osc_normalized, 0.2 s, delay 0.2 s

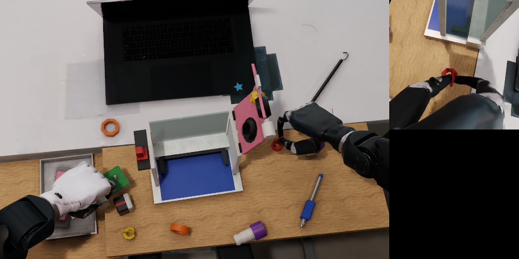R 503 -186 89, -11 58 -81, 95 31 10, 0, tips 10 98 159, 10 127 172, -5 100 117, -19 108 113, -38 117 111. L 375 193 83, -10 -10 -99, 67 -74 1, 22, tips 10 104 158, 11 152 161, 26 112 111, 34 109 111, 57 108 108. Camera 117 6 1117, 37 -1 -93, -3 -100 0

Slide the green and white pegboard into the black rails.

[0.000, 0.000, 0.000, 0.000, 0.000, 0.000, 1.00, 0.000, 0.000, 0.000, 0.000, 0.000, 0.000, 0.000, 0.000, 0.000, 0.000, 0.000, 0.000, 0.000, 0.000, 0.000, -0.086, -0.144, 0.009, 0.008, -0.016, -0.120, 1.00, 0.000, 0.000, 0.000, 0.000, 0.000, 0.000, 0.000, 0.000, 0.000, 0.000, 0.000, 0.000, 0.000, 0.000, 0.000]
